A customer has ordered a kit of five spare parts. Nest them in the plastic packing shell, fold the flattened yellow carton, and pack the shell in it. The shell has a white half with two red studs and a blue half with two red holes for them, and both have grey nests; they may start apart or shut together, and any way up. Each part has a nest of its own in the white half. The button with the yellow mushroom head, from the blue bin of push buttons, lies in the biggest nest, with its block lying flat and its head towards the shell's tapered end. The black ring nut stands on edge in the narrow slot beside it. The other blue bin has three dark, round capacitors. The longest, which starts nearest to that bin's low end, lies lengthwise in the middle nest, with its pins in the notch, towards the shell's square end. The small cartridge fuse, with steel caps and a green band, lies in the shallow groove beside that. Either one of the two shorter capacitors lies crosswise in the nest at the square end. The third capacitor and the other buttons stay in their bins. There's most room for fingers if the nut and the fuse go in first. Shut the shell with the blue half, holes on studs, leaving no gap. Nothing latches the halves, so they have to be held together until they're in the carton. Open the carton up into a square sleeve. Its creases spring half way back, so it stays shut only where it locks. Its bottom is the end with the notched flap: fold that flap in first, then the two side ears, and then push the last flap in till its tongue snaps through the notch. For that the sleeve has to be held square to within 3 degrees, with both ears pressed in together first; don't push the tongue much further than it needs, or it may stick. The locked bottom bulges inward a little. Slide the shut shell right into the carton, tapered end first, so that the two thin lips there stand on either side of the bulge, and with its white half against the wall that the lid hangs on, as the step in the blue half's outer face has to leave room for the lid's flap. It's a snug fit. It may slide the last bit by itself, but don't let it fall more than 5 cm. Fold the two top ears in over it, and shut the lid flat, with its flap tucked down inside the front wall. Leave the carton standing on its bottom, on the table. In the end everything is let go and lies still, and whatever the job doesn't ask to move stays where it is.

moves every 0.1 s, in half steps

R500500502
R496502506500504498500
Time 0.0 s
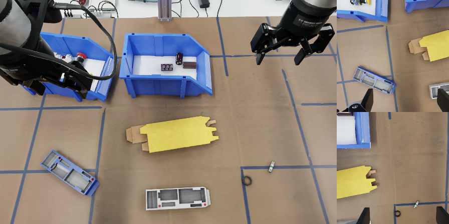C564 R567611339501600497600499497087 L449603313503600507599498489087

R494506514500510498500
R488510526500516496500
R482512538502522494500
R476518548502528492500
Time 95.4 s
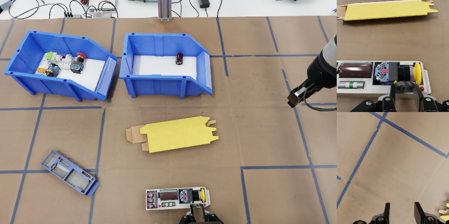C564 R592638328500600499414499448036 L523683263497571571600499505029

L500510500
L498510500
L498512500
L498510500
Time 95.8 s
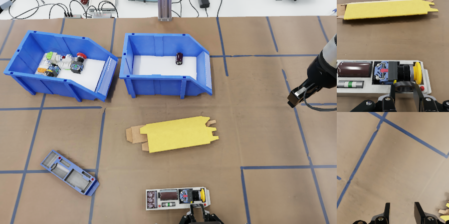C564 R592638328500600499414499448036 L524684263497570571600499505029

L498510500
L498508500
L498506500
L498504500
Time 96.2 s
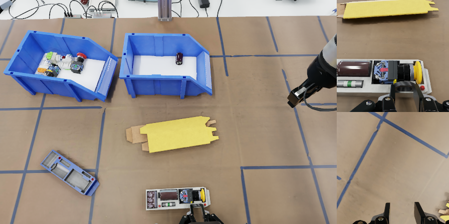C564 R592638328500600499414499448036 L524685263497570571600499505029

L498504500
L498504500
hold
hold
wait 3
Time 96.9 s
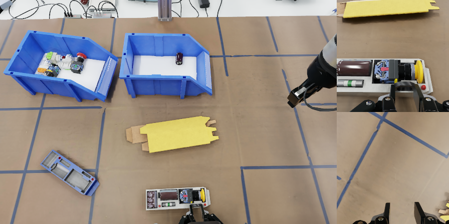C564 R592638328500600499414499448036 L523685263497571571600500505029

L500498500500500502514
L500498500500500502509
L500498500500500502509
L502498500500500500509
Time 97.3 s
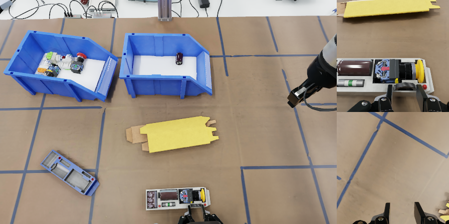C564 R592638328500600499414499448036 L523686263496571571600501505037

L502496500
hold
hold
hold
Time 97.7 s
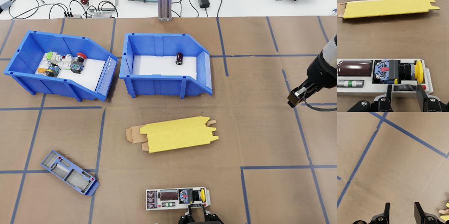C564 R592638328500600499414499448036 L523685263496571571600500505037

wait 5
L500490496
L500480490
L500470486
L500466486
L502462484500500500540
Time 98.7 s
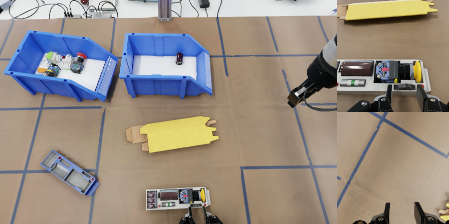C564 R592638328500600499414499448036 L523682262497571571600500505038

L502460484500500500540
L502456484500500500540
L502464486500500500540
L500472490500500500531
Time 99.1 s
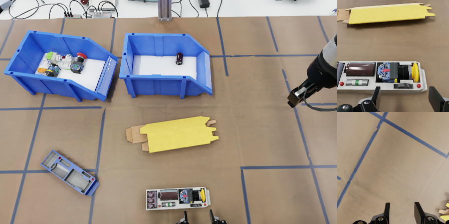C564 R592638328500600499414499448036 L523678260497571571600500505069

L500484494500500500516
L500490496500500500507
L500494498500500500506
hold
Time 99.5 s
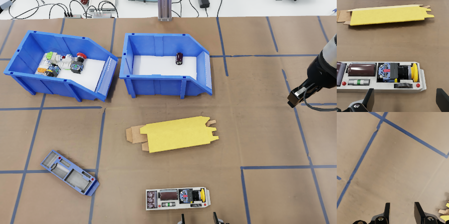C564 R592638328500600499414499448036 L523676259497571570600500505085

hold
hold
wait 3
L496502506
L486502522498496502500
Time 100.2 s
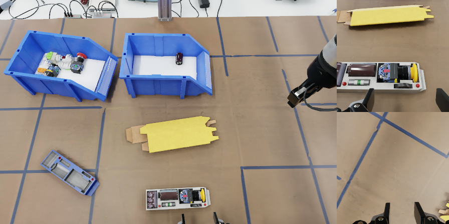C564 R592638328500600499414499448036 L523676259497571571600500505085

L468502544494492504500
L444504572488484508500
L416504596480478508500
L388504618474470510500
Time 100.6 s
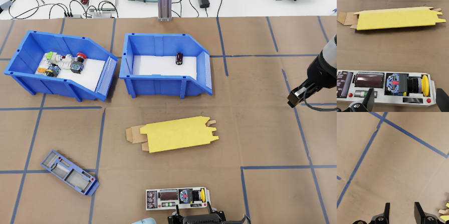C564 R592638328500600499414499448036 L518676267491574567599503510085

L360504632470464508500
L332504640466458508500
L308506638462454504500
L286504631458450500500
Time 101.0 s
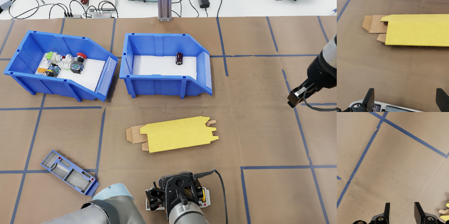C564 R592638328500600499414499448036 L499676284478581554596508526085

L270504615456448496500
L260504595456446490500
L256502573456444484500
L258502551458442478500
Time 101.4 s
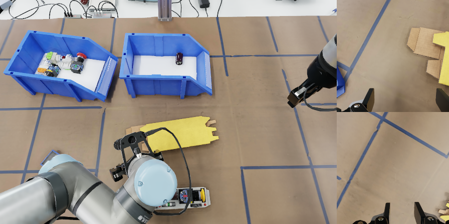C564 R592638328500600499414499448036 L471676297471590533588512545085

L266500529460442474500
L280500509466442470500
L296498491470444466500
L316498478476446464500
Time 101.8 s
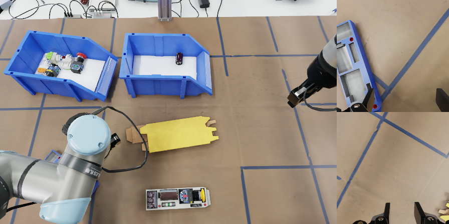C564 R592638328500600499414499448036 L444676300476596512576511563085

L338496470482448464500
L358496466486452466500
L380496466490456468500
L400496466494460470500
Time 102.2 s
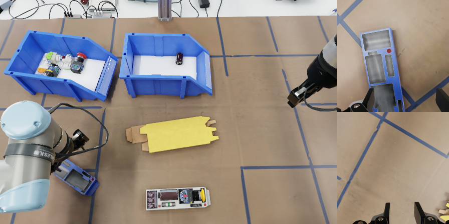C564 R592638328500600499414499448036 L425675297489599502563506577085

L420496470498466474500
L440498476500472480500
L458498482500480486500
L476500488500488490500
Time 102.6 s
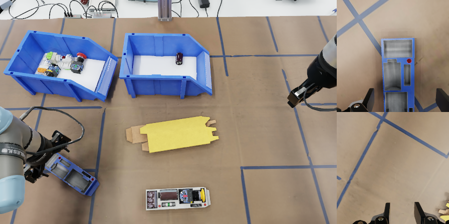C564 R592638328500600499414499448036 L418674294497600500554501584085

L486500492500494494500
L494502494
L498502496
hold
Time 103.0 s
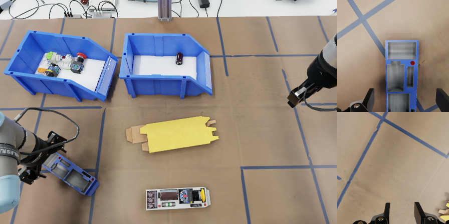C564 R592638328500600499414499448036 L416674293500600500552500586085

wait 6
L500512500
L500524500
L500534500
L500540500
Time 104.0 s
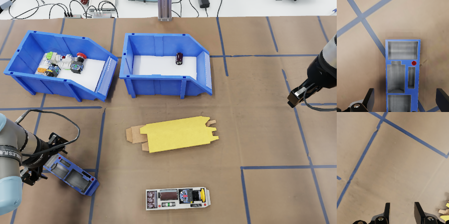C564 R592638328500600499414499448036 L416676293500600500552500586085

L500544500
L500546500
L500548500
L500548500
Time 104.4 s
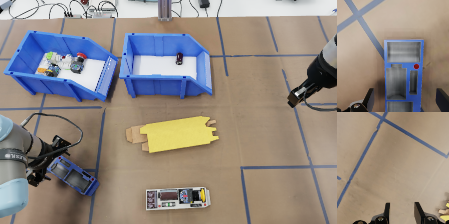C564 R592638328500600499414499448036 L416682293500600500552500586085

L500546500
L500544500
L500540500
L500538500
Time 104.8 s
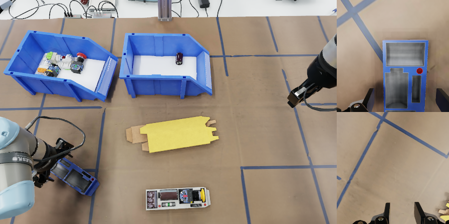C564 R592638328500600499414499448036 L416688293500600500552500586085

L500534500
L500528500
L500520500
L500512500
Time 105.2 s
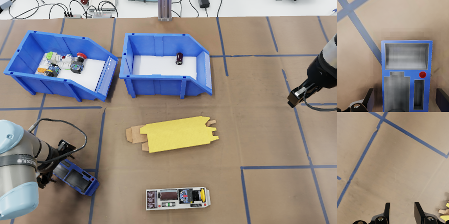C564 R592638328500600499414499448036 L416691293500600500552500586085

L500508500500502500460
L500504500500502500460
L498502500500502500460
hold
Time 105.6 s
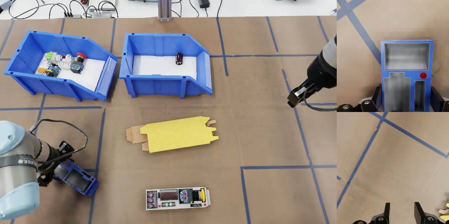C564 R592638328500600499414499448036 L416692293500600500552500585064

L498500502500500500473
L500500500500500500481
L500500500500500500481
L500500500500500500481
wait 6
L500488500
L500476500
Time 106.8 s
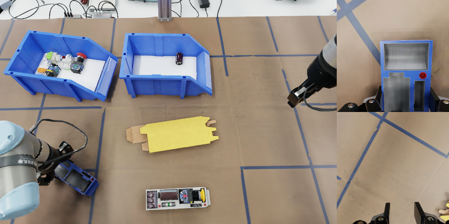C564 R592638328500600499414499448036 L416692293500600500553500585061

L500468500
L498460502
L498454502
L498460502
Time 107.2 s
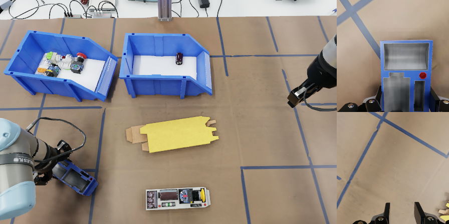C564 R592638328500600499414499448036 L416688292500600500553500585061

L500468502
L500480502
L500488502
L500492504
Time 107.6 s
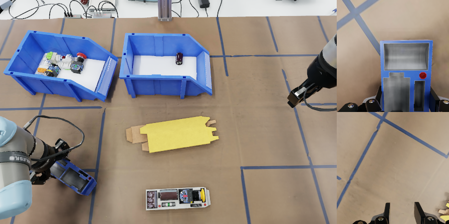C564 R592638328500600499414499448036 L416685292500600500553500585061

L500494504
L500496502
hold
hold
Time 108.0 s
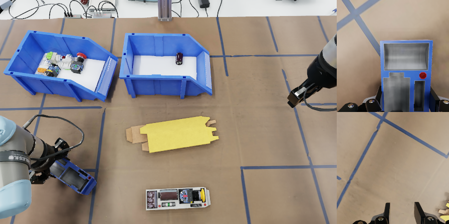C564 R592638328500600499414499448036 L416684293500600500552500585060

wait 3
L508496508502498496490
L534478532510494486490
L572446562522490472490
L616406594536486456490
L654362614546484440490
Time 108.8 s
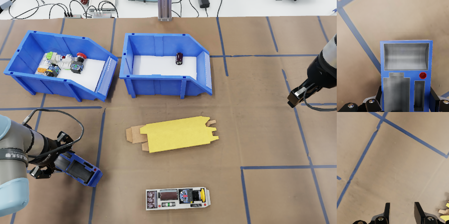C564 R592638328500600499414499448036 L421681297507600506550491586060

L682322622552484428490
L648350594540488442490
L652328584540492440490
L646320566536496440490
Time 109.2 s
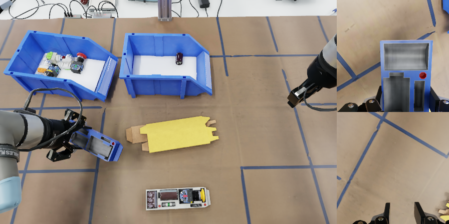C564 R592638328500600499414499448036 L443660312534590528537460584060

L640318552532498442490
L614344538526500452490
L580390522518500466490
L548432512510500480490
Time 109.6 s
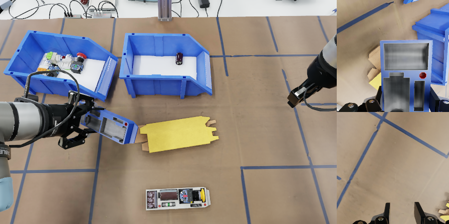C564 R592638328500600499414499448036 L457641317551577538526444579060

L524464506506500488490
L512482502502500494490
L506492500
L502496500
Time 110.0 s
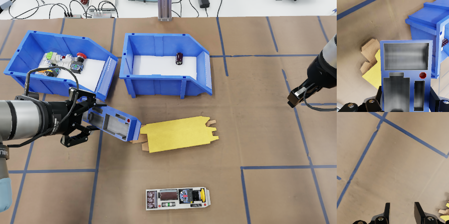C564 R592638328500600499414499448036 L459638318554575539524442578060

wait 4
L502500500
L512502496500506498490
L528502490500514492490
L548502482498522486490
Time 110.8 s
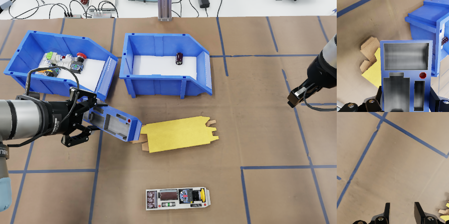C564 R592638328500600499414499448036 L460638317556574538525442577060

L570498474498532478490
L588494466498538472490
L602486460498544464490
L614476456500548456490
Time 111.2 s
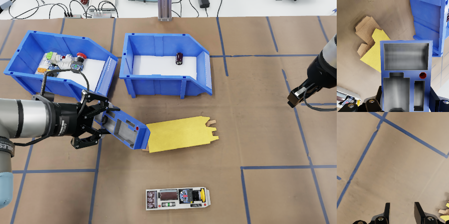C564 R592638328500600499414499448036 L468638314566569529529440574060

L622464454502548450490
L624452456506546442490
L622440464508540436490
L618430474510534432490
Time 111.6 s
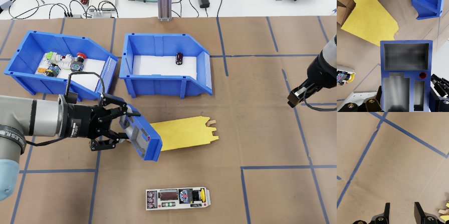C564 R592638328500600499414499448036 L485632308586549513529431567060

L610422488510524428490
L598418504512514428490
L586420524512502428490
L572428544512490432490
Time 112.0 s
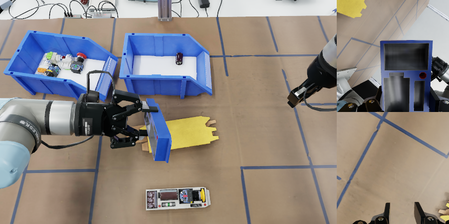C564 R592638328500600499414499448036 L498623307598521507512422562060

L558440564512480438490
L546458580510468448490
L534480594508460458490
L524502604504452468490
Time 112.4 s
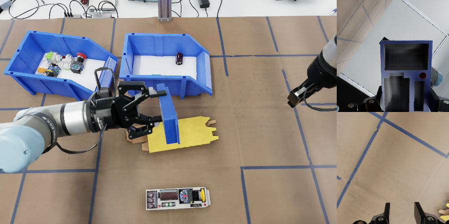C564 R592638328500600499414499448036 L504616314599498515490419558060

L514528610502446480490
L506552610498444492490
L498574606496446504490
L492590596494448514490
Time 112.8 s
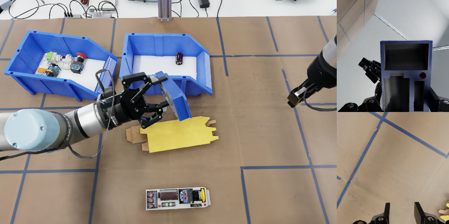C564 R592638328500600499414499448036 L505619327592490537470421553060

L488602584494452520490
L486608572492456526490
L484608558492462528490
L484602544492468530490
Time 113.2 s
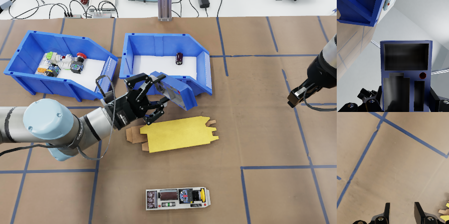C564 R592638328500600499414499448036 L504631338584498554466420549060

L486590532492474528490
L488574522494480524490
L490556514494486518490
L494536508496492512490
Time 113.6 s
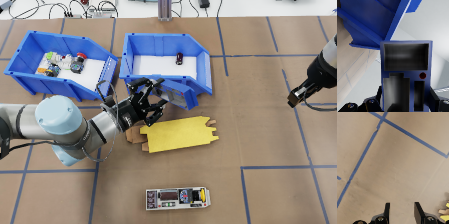C564 R592638328500600499414499448036 L502642342577509563470418548060

L496522504498496508490
L498512502
L500506500
hold
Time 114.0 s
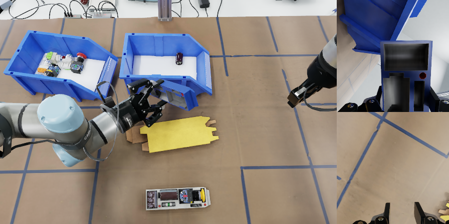C564 R592638328500600499414499448036 L502644342576512564472417548060

hold
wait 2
R494504498498500502500
R476514496492500510500
R448526490482500522500
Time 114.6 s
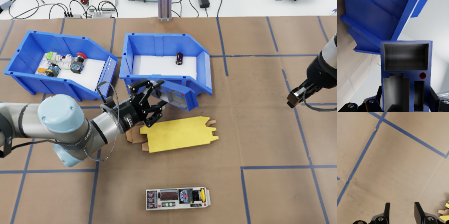C564 R591639328498600498414498448036 L502644342576512564472417548060

R414536482470500536500
R380542474458502550500
R350540466448506564500
R324530462438512574500
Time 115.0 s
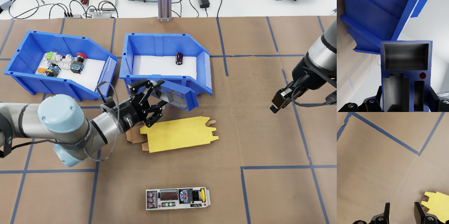C564 R578644325479596483417473451036 L502644342576512564472417548060

R308514462428518582500
R300492471422526586500
R300472487416534586500
R308454506412542582500
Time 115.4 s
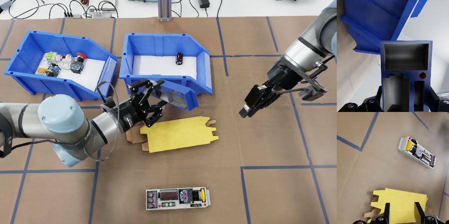C564 R554645321446573459430434473036 L502644342576512564472417548060

R322444530410548576500
R340440554412552568500
R362444574416554558500
R386454586422552546500
